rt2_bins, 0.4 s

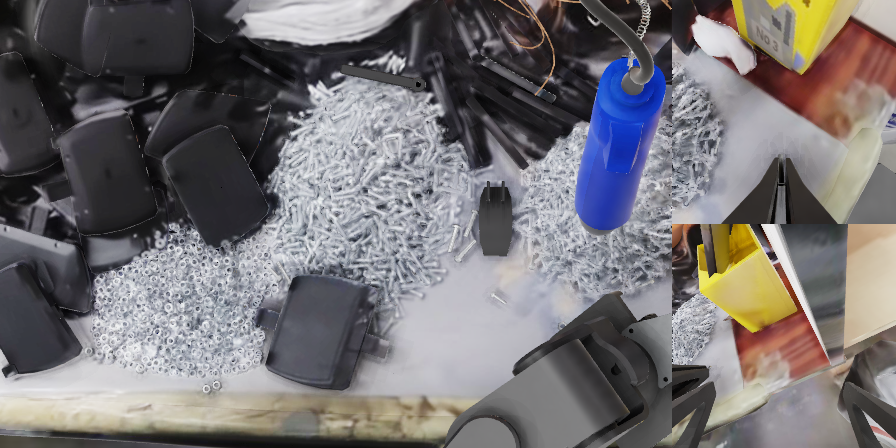R 441 -238 65, 77 -1 -63, -33 -86 -39, 99. L 518 -118 26, 34 -49 -80, -83 -55 -1, 5. Camera 306 11 1139, 27 11 -96, 3 -99 -10

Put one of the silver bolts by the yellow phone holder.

0 128 128 128 128 128 128 2 128 127 126 129 130 128 255
